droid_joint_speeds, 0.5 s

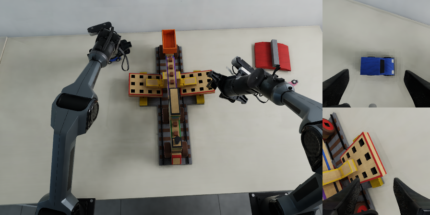R joints 10 105 -60 37 28 10, 399 -173 80, 40 34 -85, -40 -77 -50, 58. L joints -13 145 -127 18 55 -41, 586 221 59, 46 18 -87, 34 -94 -1, 95. Camera -25 34 827, 43 -1 -90, -3 -100 0

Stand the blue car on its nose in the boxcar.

[0.00, 0.00, 0.00, 0.00, 0.00, 0.00, 0.42, 0.01, 0.06, 0.00, 0.01, -0.06, -0.01, 0.03]
